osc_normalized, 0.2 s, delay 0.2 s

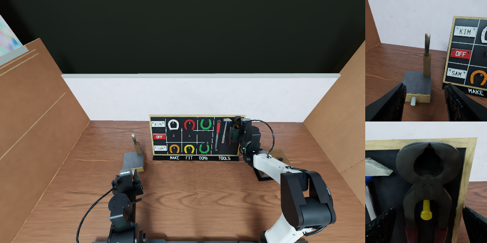R 516 -221 211, 95 -1 -32, -1 -100 -1, 73. L 237 306 240, 96 23 -15, 24 -97 -1, 41. Camera -44 65 849, 69 3 -72, 2 -100 -2

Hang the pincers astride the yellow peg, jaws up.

[-0.172, -0.034, 0.092, 0.001, -0.017, -0.005, -0.56, 0.000, 0.000, 0.000, 0.000, 0.000, 0.000, 0.11]
